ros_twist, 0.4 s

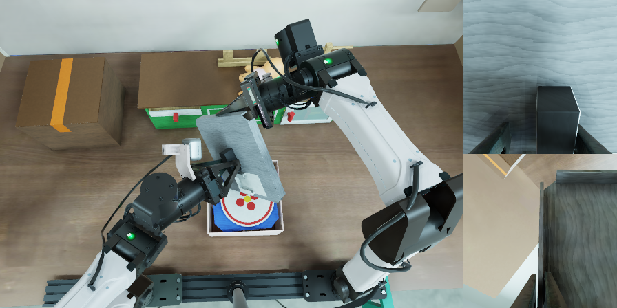R 339 33 296, -13 90 -41, -69 -38 -61, 3. L 255 26 227, 61 -75 -26, -36 -55 75, 39. Camera 68 28 791, 35 -1 -94, -3 -100 0

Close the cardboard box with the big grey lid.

right_twist: {linear: {x: 0.000, y: 0.000, z: 0.000}, angular: {x: 0.00, y: 0.00, z: 0.00}}
right_gripper: {position: 0.000}
left_twist: {linear: {x: 0.000, y: 0.000, z: 0.003}, angular: {x: 0.00, y: 0.01, z: 0.00}}
left_gripper: {position: 0.013}
